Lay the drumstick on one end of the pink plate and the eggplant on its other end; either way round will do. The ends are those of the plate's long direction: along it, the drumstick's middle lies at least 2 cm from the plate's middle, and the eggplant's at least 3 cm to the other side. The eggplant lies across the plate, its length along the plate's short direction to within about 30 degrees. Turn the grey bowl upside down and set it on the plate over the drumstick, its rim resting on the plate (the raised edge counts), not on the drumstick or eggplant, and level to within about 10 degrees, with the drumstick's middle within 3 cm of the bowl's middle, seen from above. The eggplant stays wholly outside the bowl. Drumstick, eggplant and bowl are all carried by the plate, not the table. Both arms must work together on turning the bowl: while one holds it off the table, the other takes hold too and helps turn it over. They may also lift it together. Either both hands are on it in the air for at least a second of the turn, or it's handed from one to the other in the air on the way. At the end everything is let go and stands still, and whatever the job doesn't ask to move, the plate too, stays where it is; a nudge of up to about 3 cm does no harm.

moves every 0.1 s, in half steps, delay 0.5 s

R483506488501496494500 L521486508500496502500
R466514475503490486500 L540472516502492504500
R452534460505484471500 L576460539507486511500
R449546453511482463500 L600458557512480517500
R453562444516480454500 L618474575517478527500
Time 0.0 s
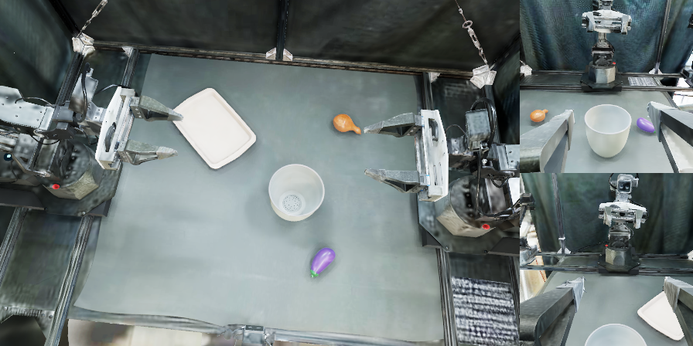C567 R546627320400495508508500600066 L468634331599501490490490401067

R454570440518478452500 L624486583517478533500
R462572433517476450500 L625498593517478533500
R469570431520474452500 L622508599515478533500
R480574432522474452500 L612516602515480531500
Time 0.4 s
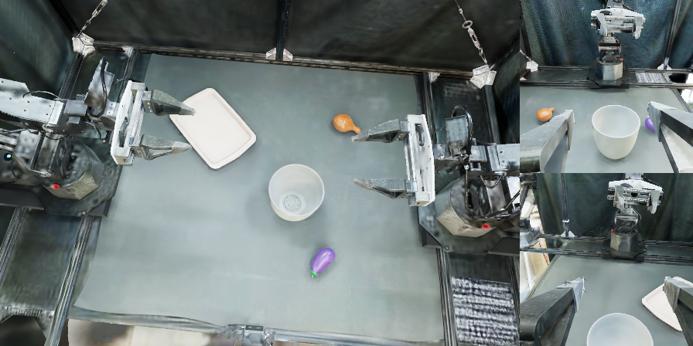C567 R541633317400508504503496600066 L477632335600508495496492400067

R486574433522472454500 L606524605517482531500
R496572436522472456500 L598536605515486531500
R504572439522474456500 L592544604511490529500
R517574446522474454500 L585558596505496530500
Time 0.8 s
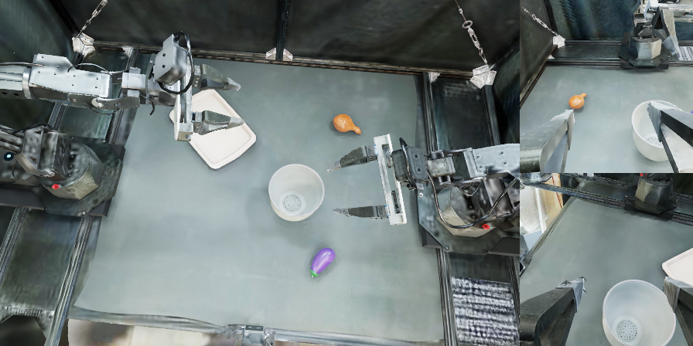C567 R534647308408539494488487598066 L498635349595530508508502400067

R524574452524474454500 L583564591501500528500
R533568463524474456500 L578576577496508526500
R538562472522476460500 L575582567494514525500
R537552483519480464500 L571588552488524519500
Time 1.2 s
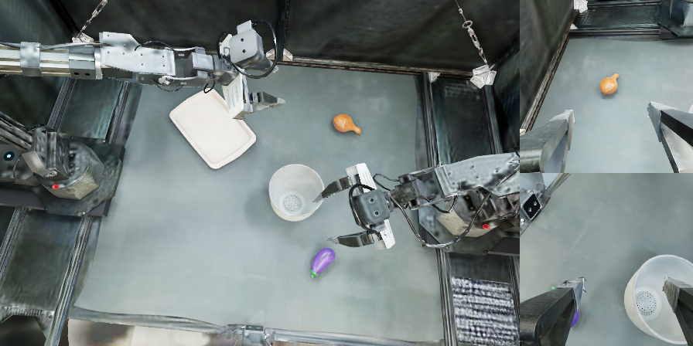C567 R533663298426566488467480592066 L516645366584550520514514402067

R533542489517484470500 L568590540483530516500
R517536486512488481500 L562578516478536506500
R502532482507490489500 L558564499476542498500
R495516484502494498500 L553532483477538490500
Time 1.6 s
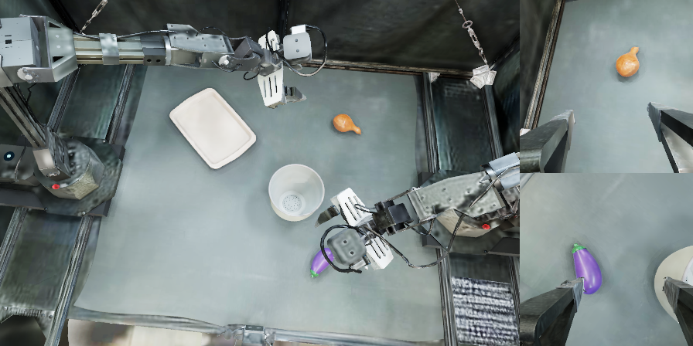C567 R538678291452587490448480583066 L529665380571568517505518402067

R493498487 L548508479481532486500
R491490489 L543494488487520485500
R493488489 L540492498493510487500
R491488489 L531474507497502488500
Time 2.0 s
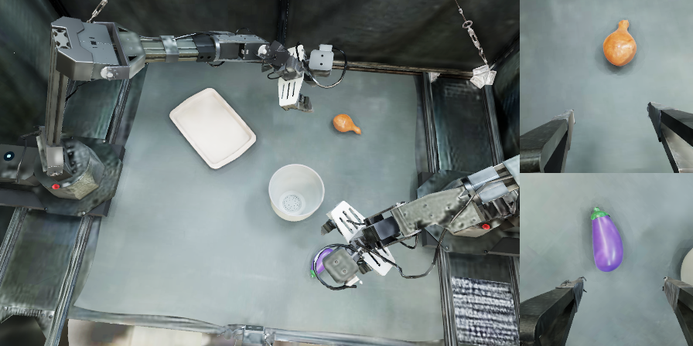C567 R544688291470595496437483576066 L539688384562578494481508402067

R493488489 L521458510501500488500
R493490493 L515450511501500490500
R497492494 L513450513501498490500
R498492496 L513450513501498490500
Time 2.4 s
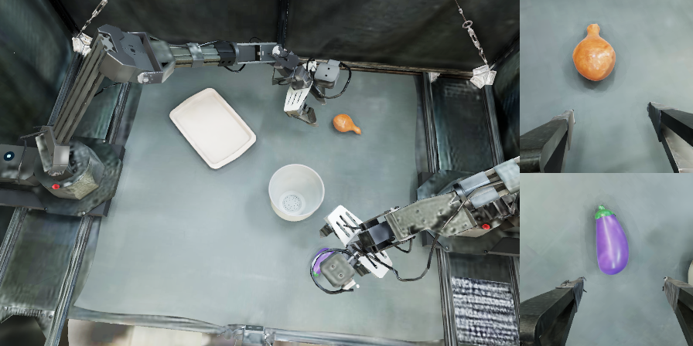C567 R544690290471596497436483575066 L546699380561575473463497407067

R498494498 L511448513503498490500
R498494500 L509452511503498492500
L509458507503500494500
L506468503
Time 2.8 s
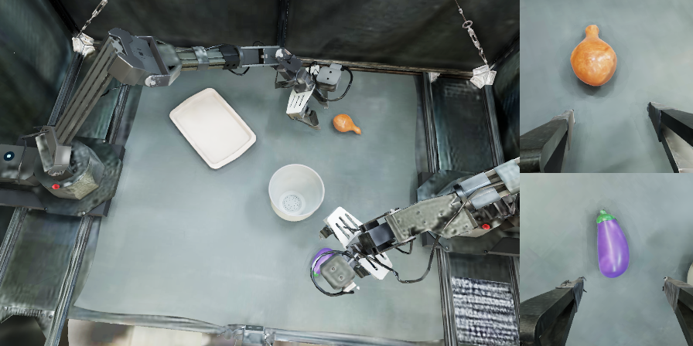C567 R544690289471595496436483575066 L547702379561574471461496408067

L502482502
L500492502
hold
hold
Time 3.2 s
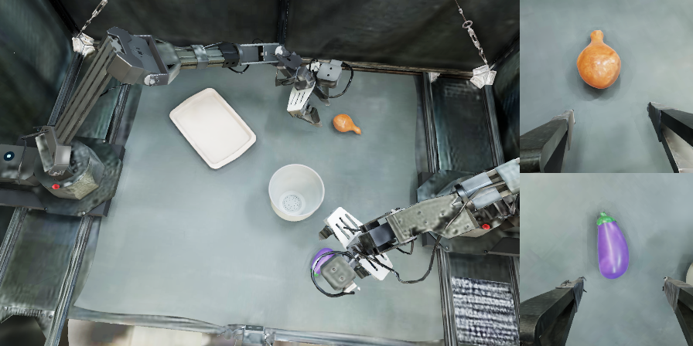C567 R543689289470595496435483574066 L548699380563572472462497408067

hold
R500520498500494498500 L518512496500494500500
R499540494500490498500 L537524490498490498500
R497558492500488498500 L548542481498492500500
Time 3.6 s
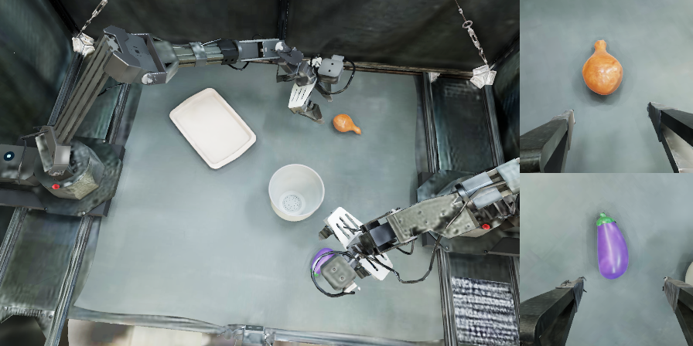C567 R543689289470595496436483574066 L549696381564572472461498408067

R501572494502490496500 L549564467498496504500
R500568498502494496500 L545566468
R498564500 L539566468
R500552502 L528560475
R505542506 L520552480
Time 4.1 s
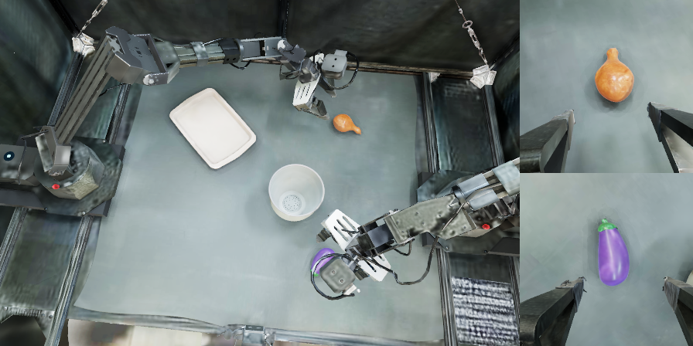C567 R542691287468595494433482572066 L552694383567570476466499406067

R507528507 L511538485
R509520509 L503532486
R511516509 L499530486
R513516507 L499530484
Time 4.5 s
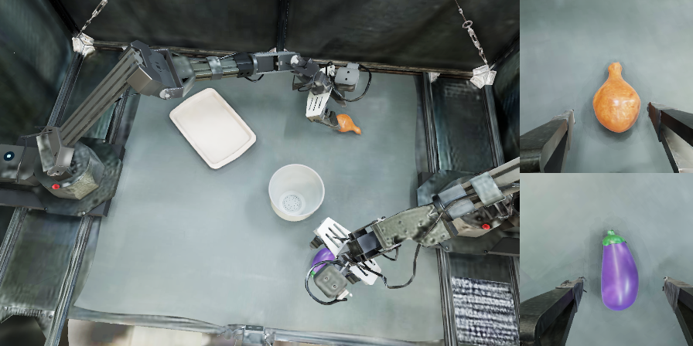C567 R540700286468595492431482570066 L560701379567571477468499405067

R511516509 L499528486
R511516509 L499528486
R509512507 L499522488
R507506505 L499512492
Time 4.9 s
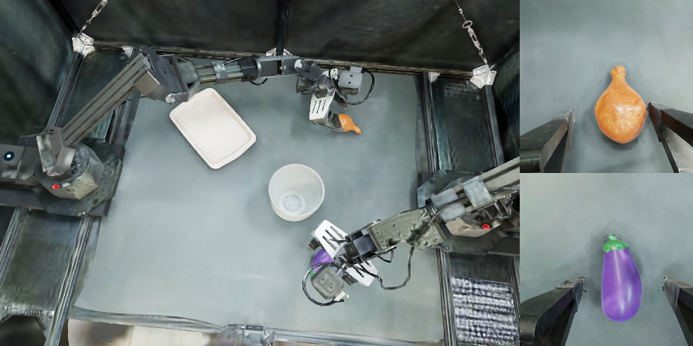C567 R539702285468595492430482570066 L562703379567571477468499405067

R502504502 L501506494
hold
hold
hold
hold
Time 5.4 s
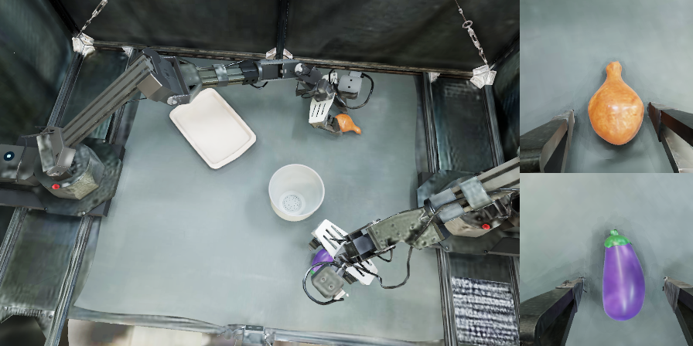C567 R540704286470595493430483570066 L562706378566571476467498405067

R500500500500500500460 L500498502500500498463
R500500500500500500460 L500500502500500500463
R500498500500500500468 L500502500500500500476
R500500500500500500485 L498500498500502500485
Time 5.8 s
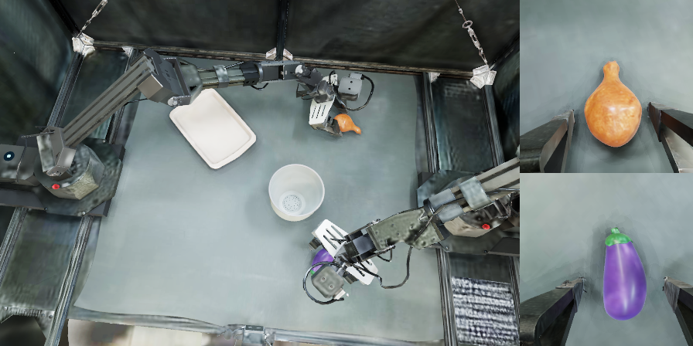C567 R540704286470595493430483570066 L562707377565572476467498406067

R500498500500500500486 L498502500500500500485
R500500500500500500487 L498500500500500500485
R500500500500500500487
R492478497 L492482501
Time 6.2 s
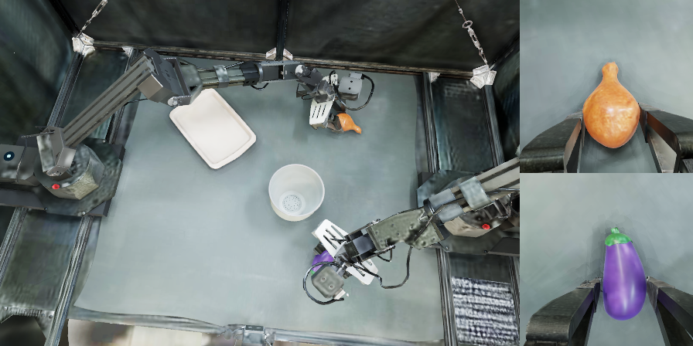C567 R540704286470595493430483570035 L562707377566571476468498405045

R483458492 L484462501
R461420492 L454442502502506504490
R441392491 L428422507507510505490
R421378509498504504490 L395422518511514509490
R408372527498508504490 L372432526511518511490
R398382550500512504490 L358450527507518511490
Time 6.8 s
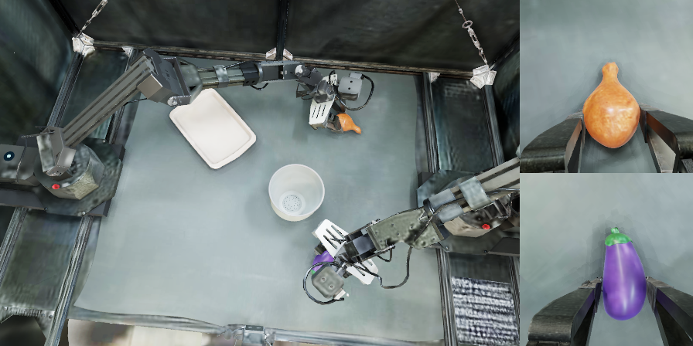C567 R541704287472596494430484569034 L561707377565572476467498405044

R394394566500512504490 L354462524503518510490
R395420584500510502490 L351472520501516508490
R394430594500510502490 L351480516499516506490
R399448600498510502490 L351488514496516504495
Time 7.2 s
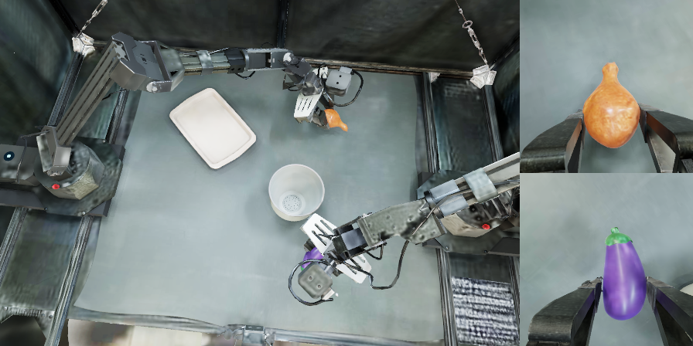C567 R531689287473596495430484569034 L548697376559576473459499409044

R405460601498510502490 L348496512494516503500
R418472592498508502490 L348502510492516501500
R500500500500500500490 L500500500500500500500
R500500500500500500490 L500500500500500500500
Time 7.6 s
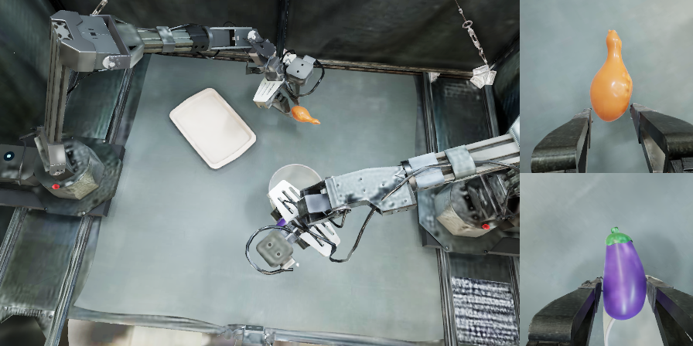C567 R514673300472596498434483573034 L524691379552580468448500415032

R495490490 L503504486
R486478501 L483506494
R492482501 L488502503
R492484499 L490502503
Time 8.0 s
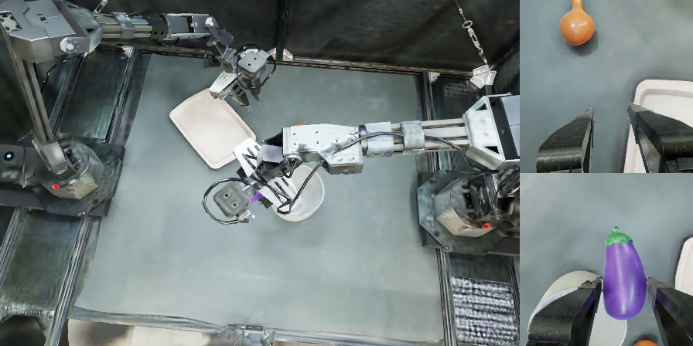C567 R501670318474596499438484577034 L501689382548579462440499420030

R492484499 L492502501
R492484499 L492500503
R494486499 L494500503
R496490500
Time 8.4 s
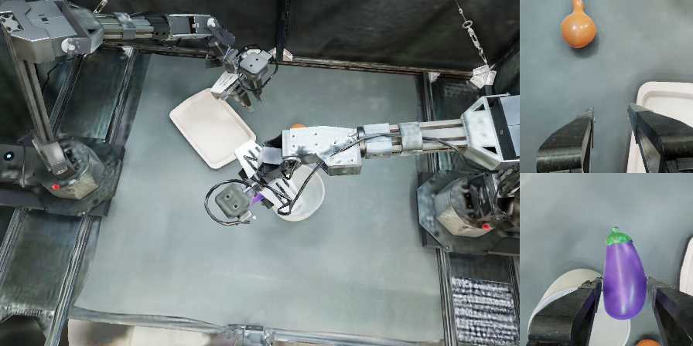C567 R502671317475597499437484576034 L502690381548579462438500422030

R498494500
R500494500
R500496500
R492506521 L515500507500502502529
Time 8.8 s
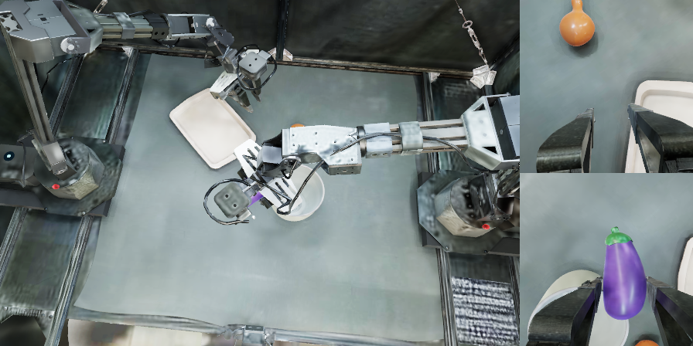C567 R501670317474597499438484576034 L502690381548579462438500421030

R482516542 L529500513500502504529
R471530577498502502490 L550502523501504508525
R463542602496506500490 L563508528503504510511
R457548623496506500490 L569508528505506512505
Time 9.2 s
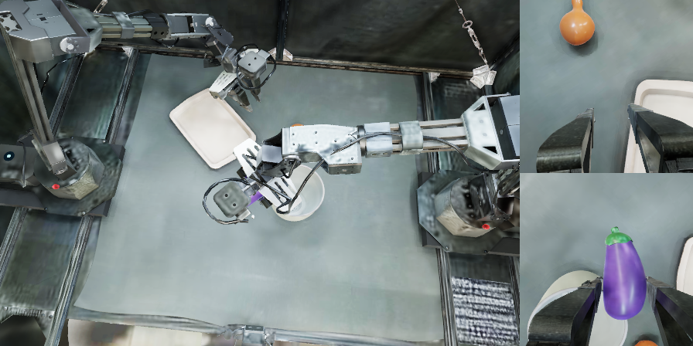C567 R501670317474597499438484576034 L501689381548579462438499421030

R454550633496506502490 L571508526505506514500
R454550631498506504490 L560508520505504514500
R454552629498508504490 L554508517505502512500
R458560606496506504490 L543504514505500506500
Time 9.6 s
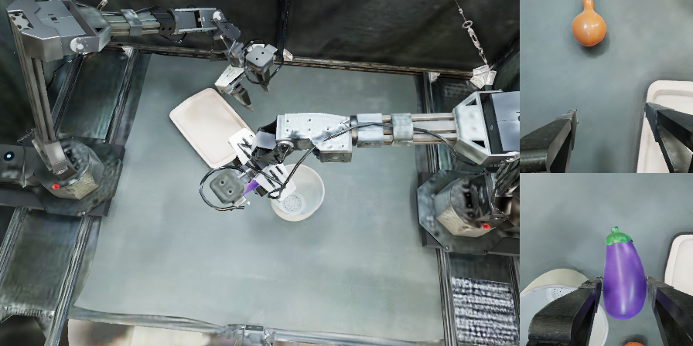C567 R497672325472596499437483576034 L506689385546580462438498421063

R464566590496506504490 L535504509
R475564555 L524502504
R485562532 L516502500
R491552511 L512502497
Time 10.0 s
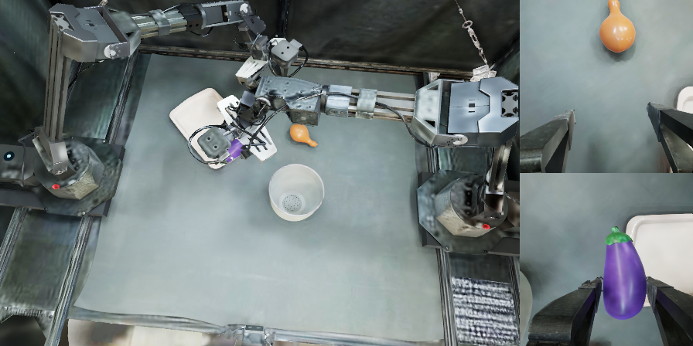C567 R489680349470595498440483578034 L516689390538585463437495423065

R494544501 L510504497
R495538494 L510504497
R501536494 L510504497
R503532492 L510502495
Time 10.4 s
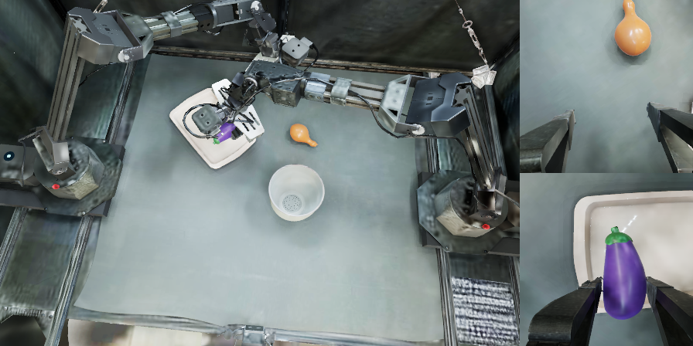C567 R484690364468595498443483581034 L520690392537586464437495422065

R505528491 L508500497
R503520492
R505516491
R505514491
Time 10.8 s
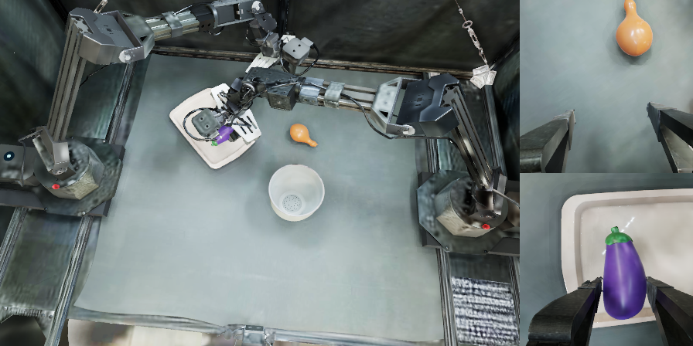C567 R483696365467594499444481580034 L520690392537586464437495423065

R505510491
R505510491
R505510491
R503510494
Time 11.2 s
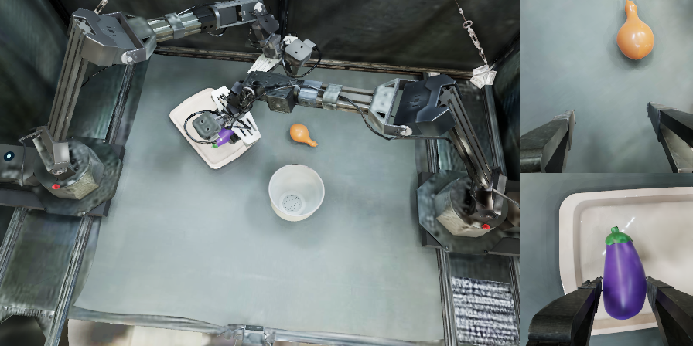C567 R482699365467594499444481580034 L521690391537586464437495423065

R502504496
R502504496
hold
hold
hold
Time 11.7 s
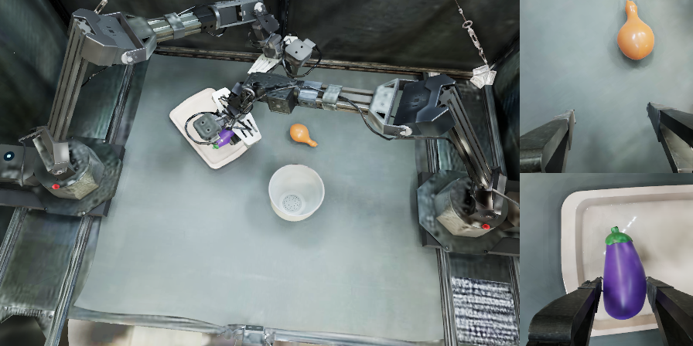C567 R483700365468595498443482581034 L521690391537586464437495423065

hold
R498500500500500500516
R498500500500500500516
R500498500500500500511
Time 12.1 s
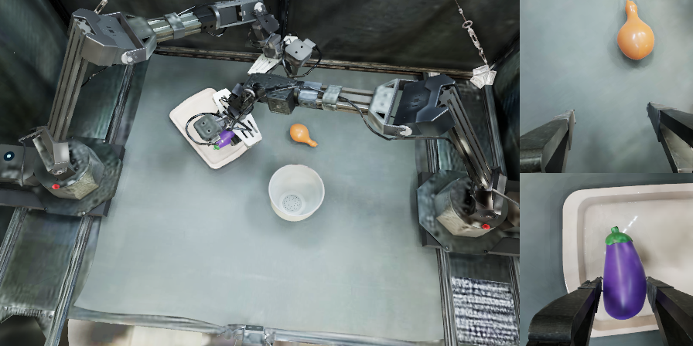C567 R483700365468595498443483581034 L521690391537586464437495423065

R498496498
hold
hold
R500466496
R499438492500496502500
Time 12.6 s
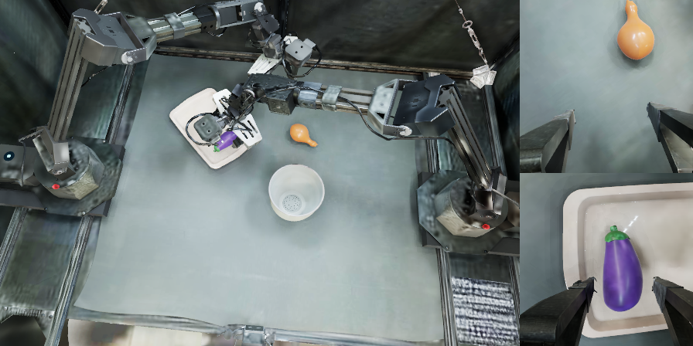C567 R483701365468595498443483581048 L521690391537586464437495423065

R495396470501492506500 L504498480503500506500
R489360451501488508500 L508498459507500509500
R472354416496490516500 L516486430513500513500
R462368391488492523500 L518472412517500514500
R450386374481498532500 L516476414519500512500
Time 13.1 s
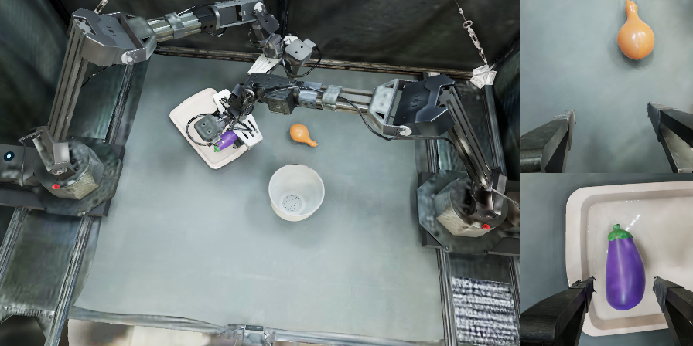C567 R484700364470595497443484580048 L521690391537586464437495423065

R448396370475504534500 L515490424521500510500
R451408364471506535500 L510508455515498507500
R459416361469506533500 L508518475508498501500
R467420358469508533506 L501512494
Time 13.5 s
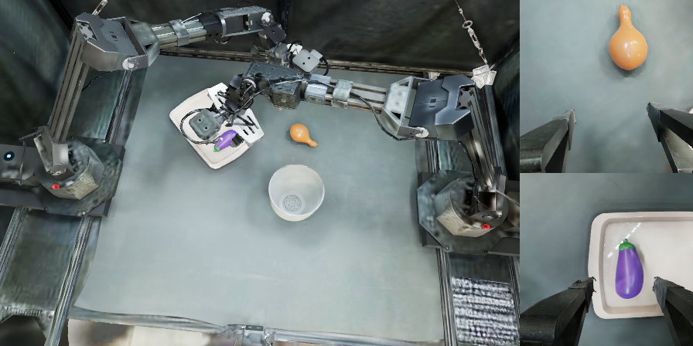C567 R483683355467594493439484578048 L523691384531590468439493421065

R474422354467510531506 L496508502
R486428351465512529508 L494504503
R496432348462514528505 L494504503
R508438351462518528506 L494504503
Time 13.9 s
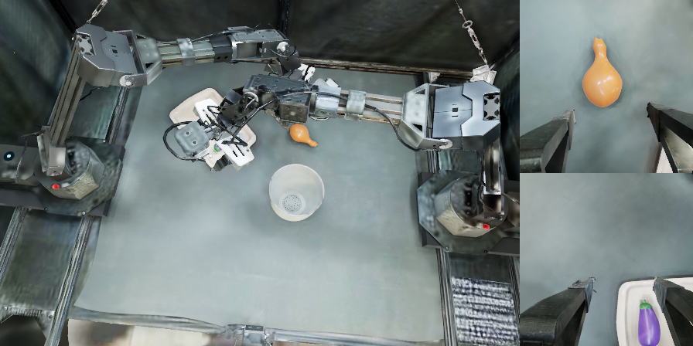C567 R473669332450584480443485581048 L526691371525594477438497421065

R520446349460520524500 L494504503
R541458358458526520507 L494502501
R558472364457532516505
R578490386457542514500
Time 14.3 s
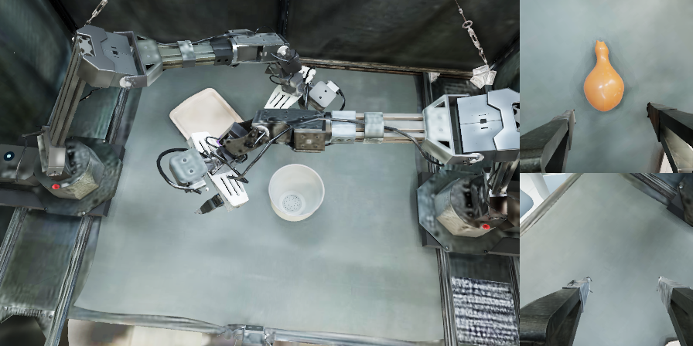C567 R469659307435569469450492586057 L527691371526594478439498421065

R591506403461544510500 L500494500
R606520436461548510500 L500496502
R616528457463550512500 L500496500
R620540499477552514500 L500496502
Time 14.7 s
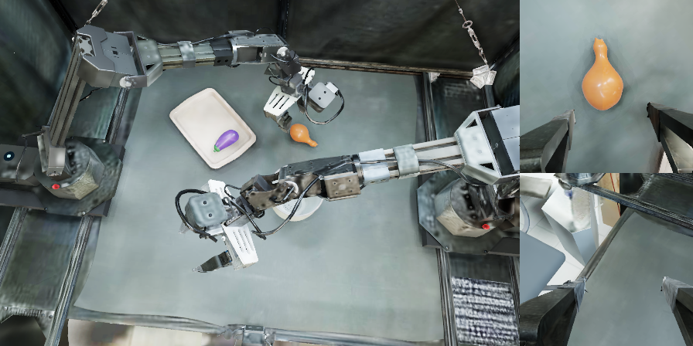C567 R472652280422552464462508592064 L526692371525594478439498421065

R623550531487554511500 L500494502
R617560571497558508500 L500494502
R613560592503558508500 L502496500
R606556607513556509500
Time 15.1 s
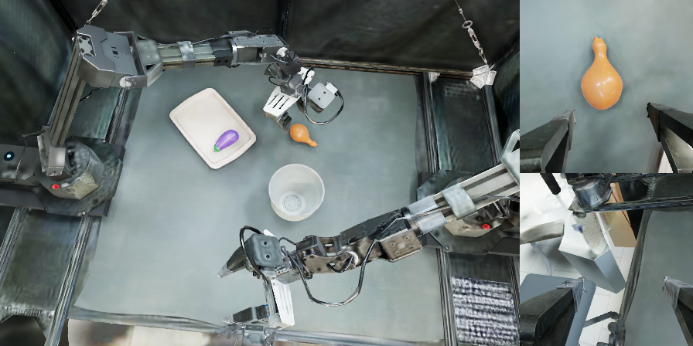C567 R488655263411539475488532594066 L526693371525594478439498421065

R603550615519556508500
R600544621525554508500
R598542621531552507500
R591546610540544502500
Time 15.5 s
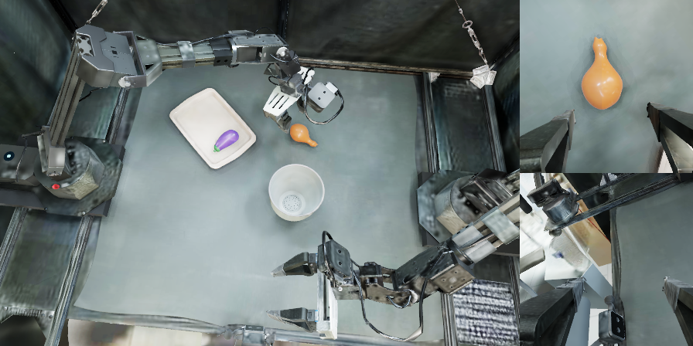C567 R509663268405532503517540590066 L526692371525594478439498421065

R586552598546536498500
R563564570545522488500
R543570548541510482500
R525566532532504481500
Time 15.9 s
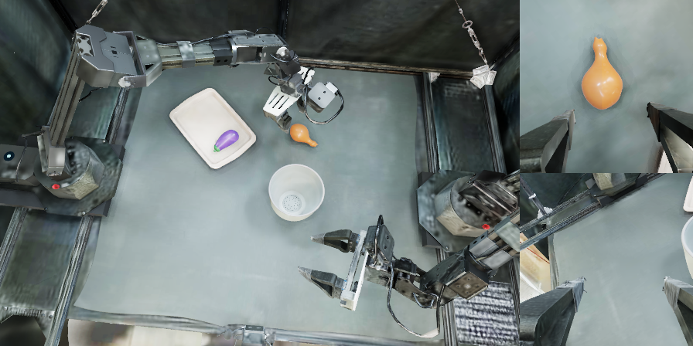C567 R527671287411525538545535582066 L526692371525594478439498421065

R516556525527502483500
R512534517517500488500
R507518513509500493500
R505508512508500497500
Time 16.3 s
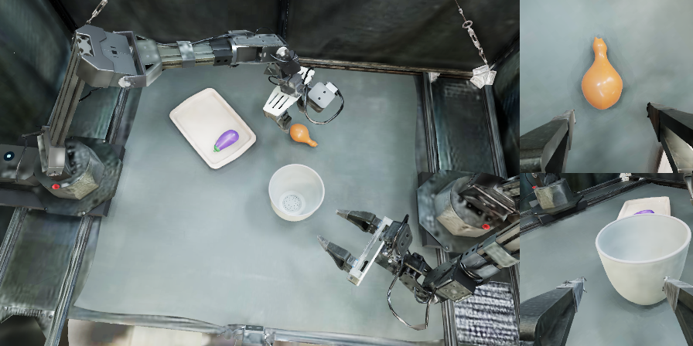C567 R539679302421516560562515577066 L526692371525594478439498421065

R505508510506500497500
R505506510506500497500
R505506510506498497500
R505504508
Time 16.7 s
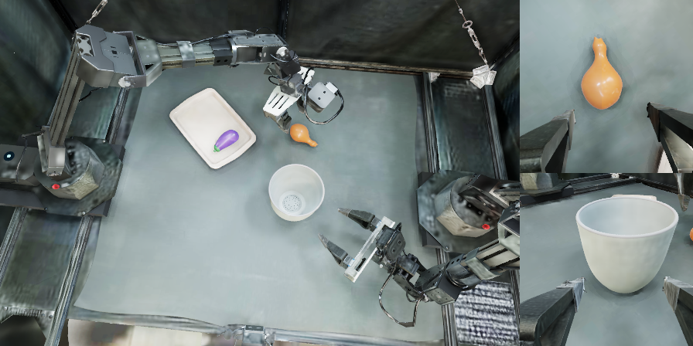C567 R541687305424515563564502577066 L526692371525594478439498421065

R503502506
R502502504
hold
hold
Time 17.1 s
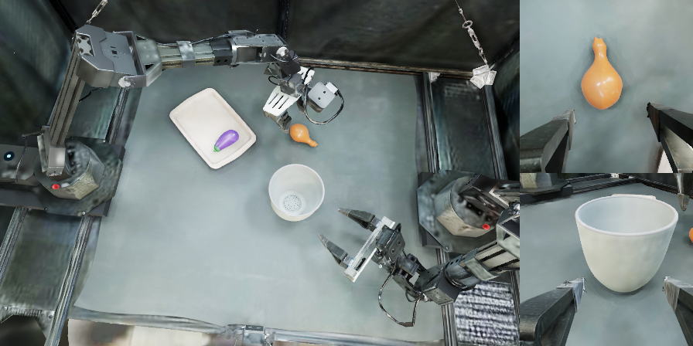C567 R542688305424515563563501577066 L526692371525594478439498421065

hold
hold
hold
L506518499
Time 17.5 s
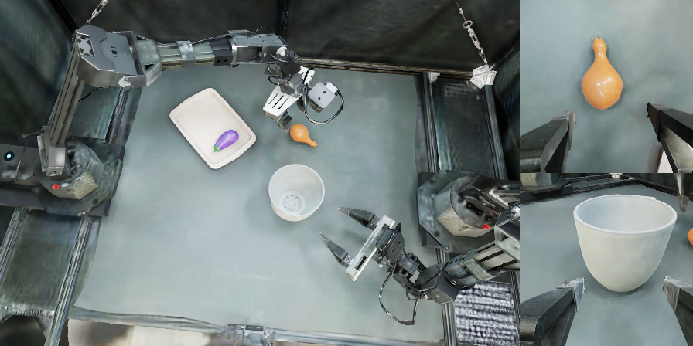C567 R542688306423514562563499578066 L526692371525594478439498421065

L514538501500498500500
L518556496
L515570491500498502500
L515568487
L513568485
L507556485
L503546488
